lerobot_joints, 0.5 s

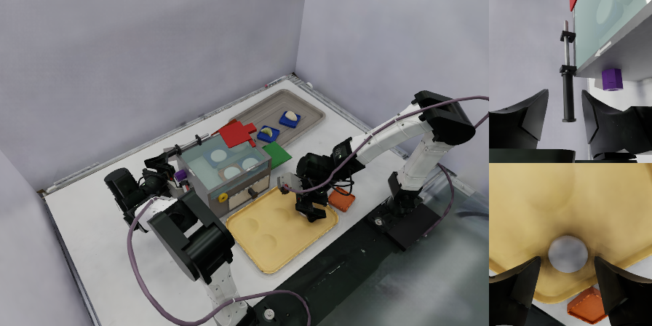R joints 52 87 39 -21 0 0, 171 -93 21, 23 30 -93, 78 -62 0, 77. L joints 8 105 61 16 73 103, 464 223 192, 39 -91 -14, -29 2 -96, 50. Camera -154 415 903, 52 -39 -76, -61 -80 0
{"right_j1.pos": 51.8, "right_j2.pos": 86.5, "right_j3.pos": 39.5, "right_j4.pos": -21.1, "right_j5.pos": -0.4, "right_j6.pos": -0.2, "right_grip.pos": 87, "left_j1.pos": 8.0, "left_j2.pos": 105.0, "left_j3.pos": 60.5, "left_j4.pos": 15.8, "left_j5.pos": 73.4, "left_j6.pos": 102.6, "left_grip.pos": 57}

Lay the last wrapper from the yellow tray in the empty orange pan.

{"right_j1.pos": 51.7, "right_j2.pos": 86.0, "right_j3.pos": 40.9, "right_j4.pos": -22.3, "right_j5.pos": -0.3, "right_j6.pos": -0.2, "right_grip.pos": 45, "left_j1.pos": 8.1, "left_j2.pos": 103.7, "left_j3.pos": 59.2, "left_j4.pos": 15.1, "left_j5.pos": 73.6, "left_j6.pos": 101.7, "left_grip.pos": 57}
